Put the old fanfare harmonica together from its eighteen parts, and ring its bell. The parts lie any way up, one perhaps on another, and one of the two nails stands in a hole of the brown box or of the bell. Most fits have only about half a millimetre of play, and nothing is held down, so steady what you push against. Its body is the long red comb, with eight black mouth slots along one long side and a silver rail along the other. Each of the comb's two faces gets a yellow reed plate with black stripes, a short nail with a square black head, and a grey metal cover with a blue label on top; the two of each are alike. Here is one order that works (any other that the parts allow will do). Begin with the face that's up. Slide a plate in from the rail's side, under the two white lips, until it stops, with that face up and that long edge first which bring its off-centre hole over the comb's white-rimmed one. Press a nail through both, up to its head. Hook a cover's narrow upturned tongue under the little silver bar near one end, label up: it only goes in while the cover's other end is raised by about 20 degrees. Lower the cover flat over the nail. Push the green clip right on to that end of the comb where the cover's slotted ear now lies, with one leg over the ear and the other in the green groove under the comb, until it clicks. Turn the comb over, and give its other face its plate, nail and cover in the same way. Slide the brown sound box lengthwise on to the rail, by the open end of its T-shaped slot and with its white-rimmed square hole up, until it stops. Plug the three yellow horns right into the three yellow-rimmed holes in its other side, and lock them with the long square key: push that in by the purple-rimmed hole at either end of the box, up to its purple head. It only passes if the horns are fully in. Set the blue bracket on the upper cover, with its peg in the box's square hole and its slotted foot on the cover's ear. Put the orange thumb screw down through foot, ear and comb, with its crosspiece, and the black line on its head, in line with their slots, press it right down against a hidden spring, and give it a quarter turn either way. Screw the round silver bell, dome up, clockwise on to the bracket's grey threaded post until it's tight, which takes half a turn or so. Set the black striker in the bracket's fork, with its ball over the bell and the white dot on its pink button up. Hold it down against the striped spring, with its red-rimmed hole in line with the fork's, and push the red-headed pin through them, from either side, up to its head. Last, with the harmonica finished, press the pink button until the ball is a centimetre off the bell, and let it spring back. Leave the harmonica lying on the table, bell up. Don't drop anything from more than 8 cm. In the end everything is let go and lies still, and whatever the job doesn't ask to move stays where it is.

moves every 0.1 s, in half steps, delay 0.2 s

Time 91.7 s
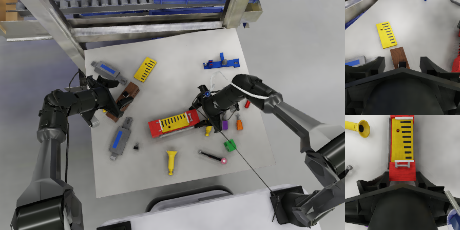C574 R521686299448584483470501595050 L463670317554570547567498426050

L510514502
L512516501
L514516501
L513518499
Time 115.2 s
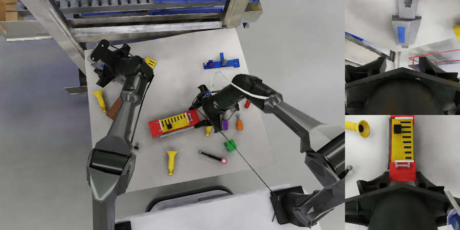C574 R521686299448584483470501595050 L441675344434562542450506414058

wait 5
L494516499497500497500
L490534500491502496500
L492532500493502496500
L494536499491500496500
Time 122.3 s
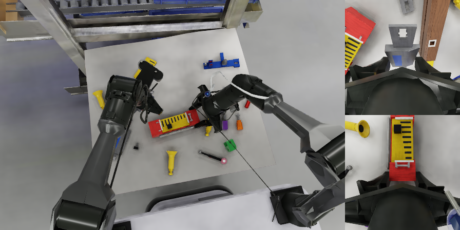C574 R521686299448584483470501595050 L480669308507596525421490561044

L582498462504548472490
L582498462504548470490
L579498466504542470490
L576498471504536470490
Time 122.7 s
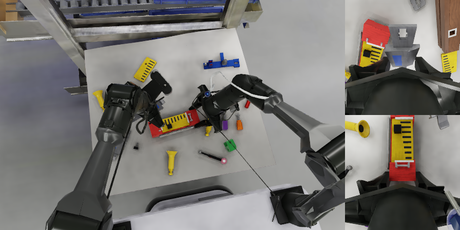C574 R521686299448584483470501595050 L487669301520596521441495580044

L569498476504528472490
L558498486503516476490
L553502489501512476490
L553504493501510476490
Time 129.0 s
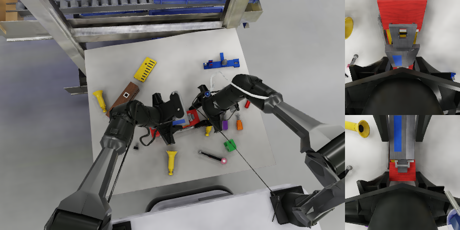C574 R521686299448584483470501595050 L506677294557581517471500596044

L498524489497498485490
L498518491500498482490
L497512495505498477490
L497512493502496480490
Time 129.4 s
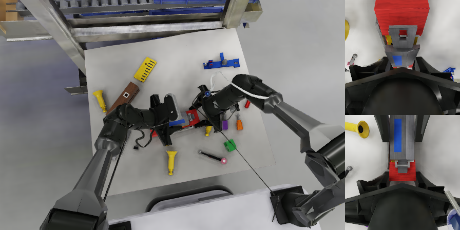C574 R521686299448584483471501596050 L506677295564575519471500596044

L499512494499498487490
L499512494495498495490
L497512493495498497490
L497512493495496497490
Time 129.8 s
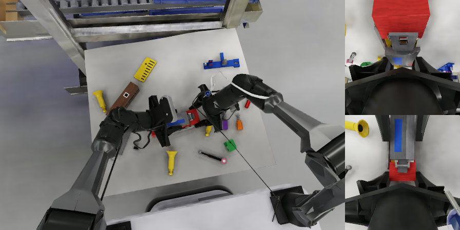C574 R521686299448584484470500595050 L506677295569569522471498596044

L497512493495496497490
L497512493495498497490
L498512491494498499490
L498510491494498499490
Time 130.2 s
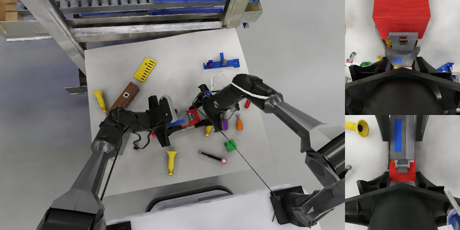C574 R521686299448584484470500596050 L506678295569569523470498595044

L497510493
L499510494
L499508494
L499510496
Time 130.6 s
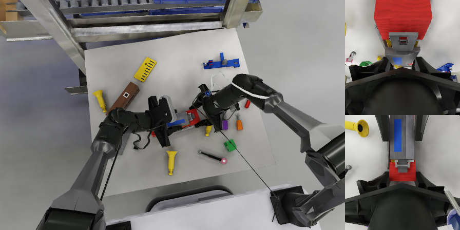C574 R521686299448584484470500596050 L506678295569568523469499595044

L499508496
L499508496
L499508496
L499508496
L499508496
L499508496
L499508496
L499508496
L497514495
L495518495
L495518495
L497518493
L497516495
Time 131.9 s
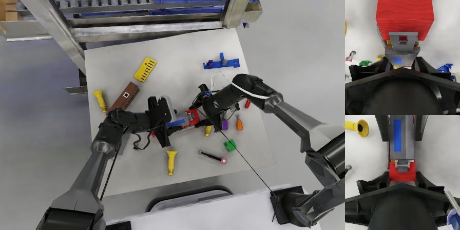C574 R521686299448584484470500596050 L506678295570568523468501595044

L497516495
L497516495
L497516495
L497516495
L497516495
L497516495
L497516495
L497516495
L497516495
L497516495
L497516495
L495522495
L493528492
L493526492
L493526494
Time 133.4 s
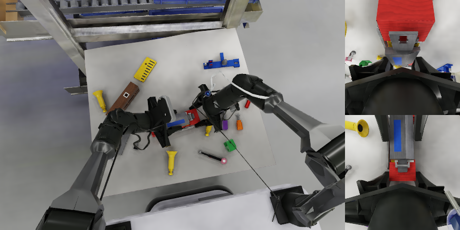C574 R521686299448584484470500596050 L506678294570567523468501595044

L493526494497504503490
L493524494497504505490
L493524494497504505490
L493524494497504505490
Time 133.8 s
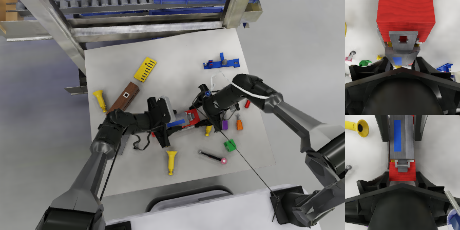C574 R521686299448584484470500596050 L506678294571567524468501595044

L493524494497504505490
L493524494497504505490
L495524495497504505490
L495524495497504505490
L493524494499504506490
L493524494499504506490
L493524494497504505490
L493524494497504505490
L499512494497504505520
L503500495497504505520
L503500495497504505517
L508482493502506500500
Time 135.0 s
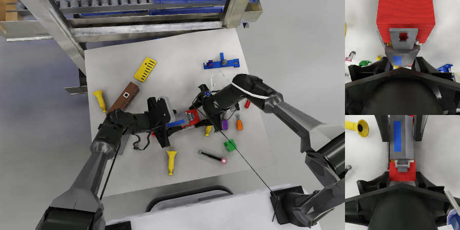C574 R521686299448584484470500596050 L505681295568569523466501594061

L508482491504510499500
L508482493506510499500
L508482493506510499500
L508482493506510499500
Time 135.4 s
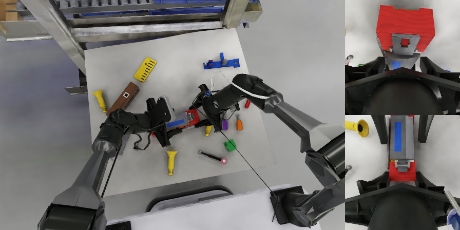C574 R521686299448584484470500596050 L505681295568570523465504593063

L508482493504510499500
L508484493504508499500
L504484499
L503486503
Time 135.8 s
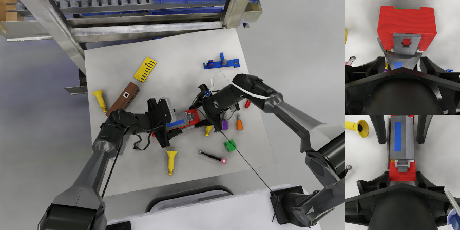C574 R521686299448584484470500596050 L506681294568570521469502595063

L501488504
L499494504
L500496502
hold
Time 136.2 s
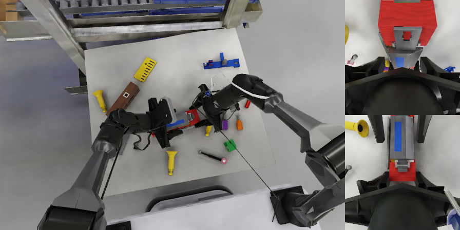C574 R521686299448584484470500596050 L506679294569569521470501595063

hold
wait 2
R500500500500500498520
R498498500500500500520
R500500500500500500517
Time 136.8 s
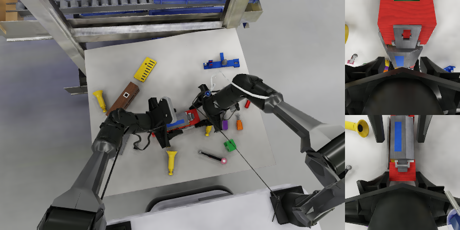C574 R521686299448584483470500596052 L506679294569569521470501595063

hold
R499498504
hold
hold
